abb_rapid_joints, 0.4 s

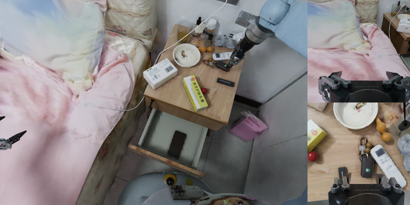R joints -116 -71 51 63 83 -26 -55, 623 -238 75, 6 12 -99, 90 -43 0, 56. L joints 122 -38 -109 -93 -40 24 74, 299 572 138, 70 -40 -59, -48 -88 2, 104. Camera 122 79 807, 38 1 -93, 3 -100 0
T_ROB_R: MoveAbsJ [-115.9,-70.6,50.8,62.5,83.4,-26.2,-55.3], vmax, fine, tool0;
T_ROB_R: g_MoveTo 56.4;
T_ROB_L: MoveAbsJ [121.6,-38.2,-108.9,-92.9,-40.2,24.4,73.8], vmax, fine, tool0;
T_ROB_L: g_MoveTo 103.6;

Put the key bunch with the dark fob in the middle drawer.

T_ROB_R: MoveAbsJ [-117.1,-72.0,48.4,59.3,86.0,-25.6,-56.1], vmax, fine, tool0;
T_ROB_R: g_MoveTo 55.9;
